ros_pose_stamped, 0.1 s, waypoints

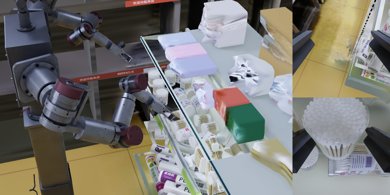R 542 -115 26, 69 10 -72, -15 99 -1, 61. L 437 291 112, 66 23 -71, 31 -95 -1, 70. Camera -2 -1525 1283, 22 76 -61, 96 -28 0
right_pose: {position: {x: 0.5425, y: -0.1151, z: 0.0264}, orientation: {x: -0.073, y: 0.924, z: 0.024, w: 0.374}}
right_gripper: {position: 0.0608}
left_pose: {position: {x: 0.4371, y: 0.2907, z: 0.1122}, orientation: {x: -0.914, y: -0.145, z: -0.373, w: 0.064}}
left_gripper: {position: 0.0701}

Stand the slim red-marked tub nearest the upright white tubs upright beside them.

right_pose: {position: {x: 0.5450, y: -0.1137, z: 0.0222}, orientation: {x: -0.069, y: 0.923, z: 0.026, w: 0.376}}
right_gripper: {position: 0.0335}
left_pose: {position: {x: 0.4371, y: 0.2901, z: 0.1122}, orientation: {x: -0.915, y: -0.141, z: -0.372, w: 0.066}}
left_gripper: {position: 0.0712}
